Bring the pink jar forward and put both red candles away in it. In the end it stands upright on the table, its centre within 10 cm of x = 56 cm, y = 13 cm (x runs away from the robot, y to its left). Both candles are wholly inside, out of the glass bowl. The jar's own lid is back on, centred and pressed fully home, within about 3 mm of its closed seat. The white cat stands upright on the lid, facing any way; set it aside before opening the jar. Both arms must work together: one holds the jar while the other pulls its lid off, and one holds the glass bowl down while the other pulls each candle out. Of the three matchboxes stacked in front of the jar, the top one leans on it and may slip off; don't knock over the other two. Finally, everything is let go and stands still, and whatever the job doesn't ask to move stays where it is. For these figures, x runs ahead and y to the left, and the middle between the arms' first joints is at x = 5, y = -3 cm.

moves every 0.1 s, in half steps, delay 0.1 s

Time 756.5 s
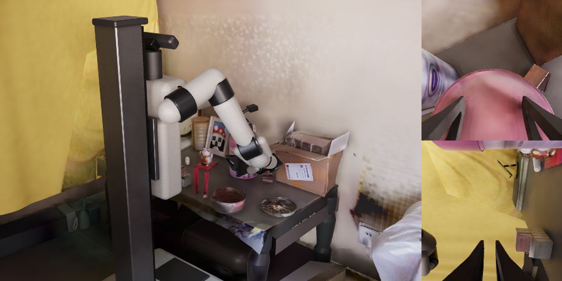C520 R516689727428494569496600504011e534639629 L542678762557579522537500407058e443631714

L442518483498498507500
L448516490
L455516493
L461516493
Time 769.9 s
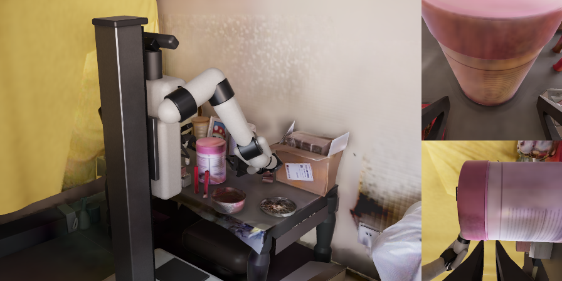C520 R516689727428494569496600504012e534639629 L480698755573551454449497414089e397636709

L518476509506504495500
L518476509506504495500
L513482507
L507490502
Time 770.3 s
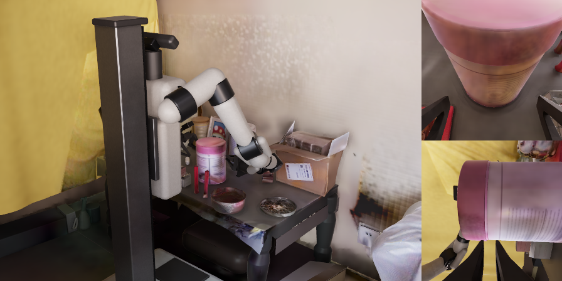C520 R516689727428494569496600504012e534639629 L481697756573551455448499415089e398636710

L503494500
hold
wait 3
R495502507497500500500 L514498491
R490502513496500498500 L522496482
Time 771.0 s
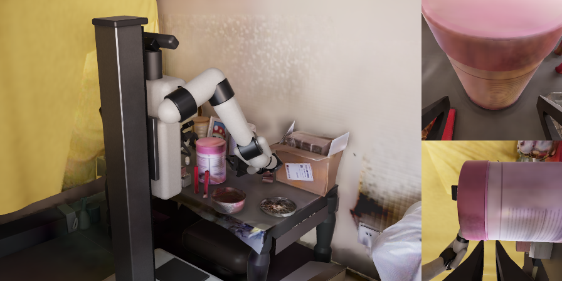C520 R515689727428494569496600504012e534639629 L482696755573550454447500415089e398636710

R490500516497500497500 L523500481
R494498512 L513506487
R494500512497500497500 L507510492
R494502512 L507510492
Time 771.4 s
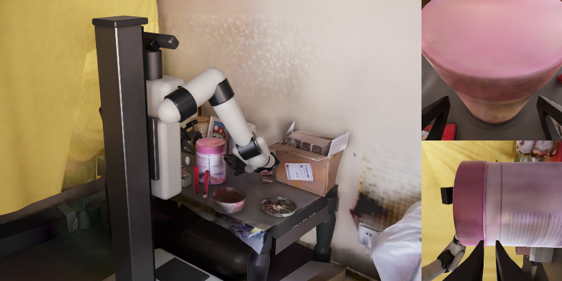C520 R513689729428496569497600503012e533640630 L487693753573550454446501416089e398636710

R494500512 L505510493
R496500511497500500500 L505510493
R498500507 L503510495
R499498508 L502510496
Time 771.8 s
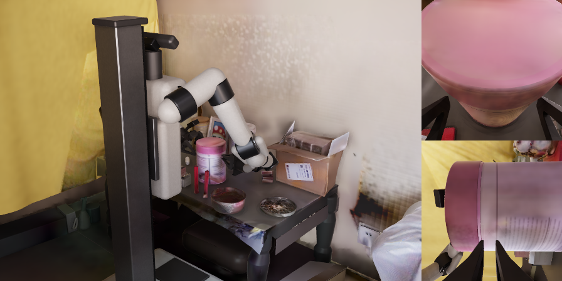C520 R511690731428498569498600501012e532640632 L488693752573550454446501416089e398636710

R496498508 L500510497
R495498509 L499510498
R499498506 L499510498
R503500503 L499508498
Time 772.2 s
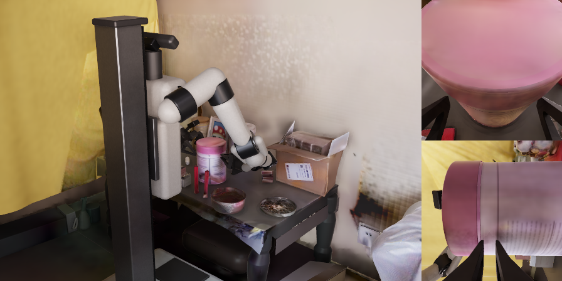C520 R510690732427498569498600501012e532640633 L488694752573550454446501416089e398636710

R504500502 L499506498
R504500502
R504500502
R504500502
R504498502
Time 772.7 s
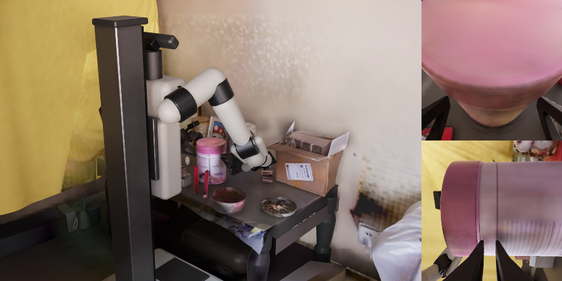C520 R510690732427498569498600501012e532640633 L488695751573550454447500415089e398636709

R504498502
R504498502
R501498502
hold
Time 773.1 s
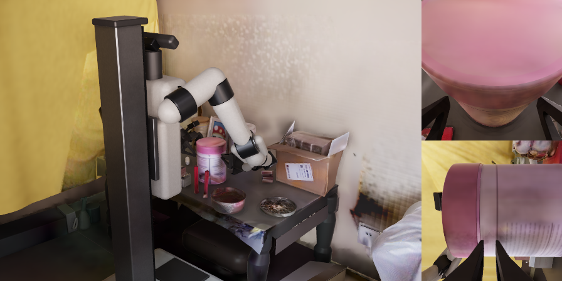C520 R511690732428498569498600501012e532640633 L488695751573550454447500415089e398636709

hold
L498500501
R497498500
R495498504 L502498499
R494500505 L505498496
R491502508 L508500494
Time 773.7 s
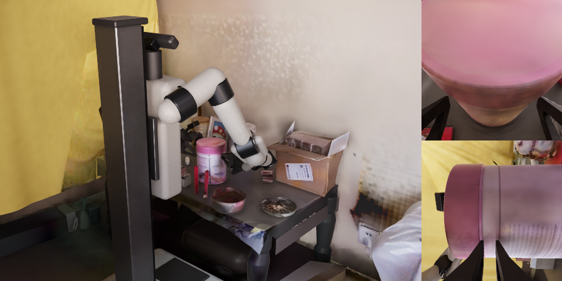C520 R510689733428498569498600501012e532640633 L488695751573550454447500415089e398636709

R489502509 L511498488
R486500509 L512498490
R484498508 L513498487
R484498508 L514496486
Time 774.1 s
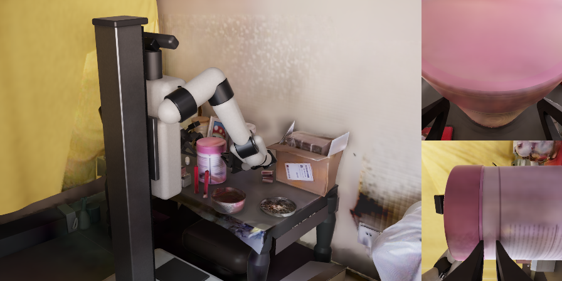C520 R511689734428498570498600501012e531640634 L489695751573552455448500415090e397636709

R484494508502498499512 L515496483
R479492509502498499512 L516496482
R479486509503498500518 L515496480496502495500
R479484509503498503512 L514498479496504495500
